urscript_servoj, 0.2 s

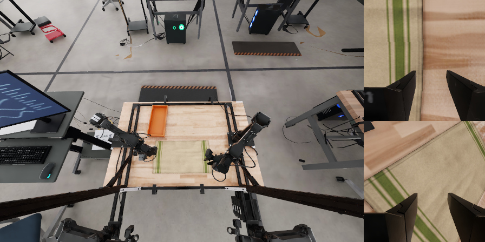R joints 48 81 46 -22 26 -16, -194 -180 111, -6 65 -76, 58 64 50, 35. L joints -30 72 39 -42 7 60, -135 265 68, -23 -16 -96, -1 99 -16, 35. Camera -288 -9 1029, 42 1 -91, -1 -100 -2
servoj([0.8460, 1.4216, 0.8036, -0.3876, 0.4555, -0.2844]) # right
rq_move(142) # right
servoj([-0.5149, 1.2481, 0.6795, -0.7373, 0.1293, 1.0536]) # left
rq_move(142) # left

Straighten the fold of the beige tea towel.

servoj([0.8105, 1.6175, 0.9626, -0.3562, 0.4450, -0.0409]) # right
rq_move(139) # right
rq_move(139) # left
